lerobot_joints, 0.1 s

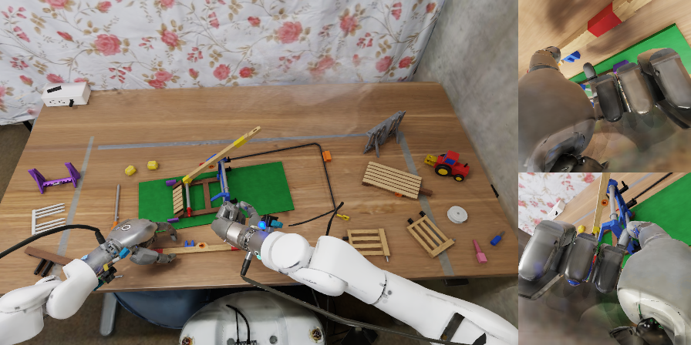R joints -44 -41 -49 -137 -152 55 8, 468 13 111, 97 -9 -25, -2 -97 25, 0, tips -35 -162 231, -36 -165 233, -19 -147 138, 2 -149 134, 22 -157 126. L joints 71 85 32 -117 9 -2 17, 395 198 36, 0 -42 -91, 100 2 0, 35, tips -74 146 227, -73 190 227, -35 155 127, -17 158 124, 2 165 116. Camera 33 -8 896, 56 -3 -83, -6 -100 0
{"right_j1.pos": -44.0, "right_j2.pos": -40.5, "right_j3.pos": -48.8, "right_j4.pos": -137.4, "right_j5.pos": -151.5, "right_j6.pos": 54.8, "right_j7.pos": 7.6, "right_grip.pos": 0, "right_thumb_x.pos": -34.5, "right_thumb_y.pos": -162.2, "right_thumb_z.pos": 231.0, "right_index_x.pos": -35.8, "right_index_y.pos": -165.5, "right_index_z.pos": 232.9, "right_middle_x.pos": -18.6, "right_middle_y.pos": -147.5, "right_middle_z.pos": 138.3, "right_ring_x.pos": 2.3, "right_ring_y.pos": -149.3, "right_ring_z.pos": 133.7, "right_little_x.pos": 22.3, "right_little_y.pos": -156.6, "right_little_z.pos": 126.0, "left_j1.pos": 70.9, "left_j2.pos": 85.1, "left_j3.pos": 32.2, "left_j4.pos": -116.8, "left_j5.pos": 9.5, "left_j6.pos": -1.8, "left_j7.pos": 16.9, "left_grip.pos": 38, "left_thumb_x.pos": -73.7, "left_thumb_y.pos": 145.7, "left_thumb_z.pos": 226.6, "left_index_x.pos": -72.8, "left_index_y.pos": 190.3, "left_index_z.pos": 226.7, "left_middle_x.pos": -35.1, "left_middle_y.pos": 155.0, "left_middle_z.pos": 127.3, "left_ring_x.pos": -16.7, "left_ring_y.pos": 158.2, "left_ring_z.pos": 123.7, "left_little_x.pos": 1.6, "left_little_y.pos": 164.7, "left_little_z.pos": 116.3}

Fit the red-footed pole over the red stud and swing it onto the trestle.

{"right_j1.pos": -44.0, "right_j2.pos": -40.5, "right_j3.pos": -48.8, "right_j4.pos": -137.4, "right_j5.pos": -151.5, "right_j6.pos": 54.8, "right_j7.pos": 7.6, "right_grip.pos": 0, "right_thumb_x.pos": -35.0, "right_thumb_y.pos": -161.4, "right_thumb_z.pos": 231.6, "right_index_x.pos": -35.6, "right_index_y.pos": -164.9, "right_index_z.pos": 232.6, "right_middle_x.pos": -18.6, "right_middle_y.pos": -147.4, "right_middle_z.pos": 138.3, "right_ring_x.pos": 2.2, "right_ring_y.pos": -149.3, "right_ring_z.pos": 133.6, "right_little_x.pos": 22.3, "right_little_y.pos": -156.7, "right_little_z.pos": 125.9, "left_j1.pos": 70.6, "left_j2.pos": 83.7, "left_j3.pos": 32.4, "left_j4.pos": -116.1, "left_j5.pos": 10.5, "left_j6.pos": -1.7, "left_j7.pos": 16.4, "left_grip.pos": 30, "left_thumb_x.pos": -73.0, "left_thumb_y.pos": 147.3, "left_thumb_z.pos": 226.3, "left_index_x.pos": -72.8, "left_index_y.pos": 190.2, "left_index_z.pos": 226.7, "left_middle_x.pos": -35.1, "left_middle_y.pos": 155.0, "left_middle_z.pos": 127.3, "left_ring_x.pos": -16.7, "left_ring_y.pos": 158.2, "left_ring_z.pos": 123.7, "left_little_x.pos": 1.6, "left_little_y.pos": 164.7, "left_little_z.pos": 116.3}
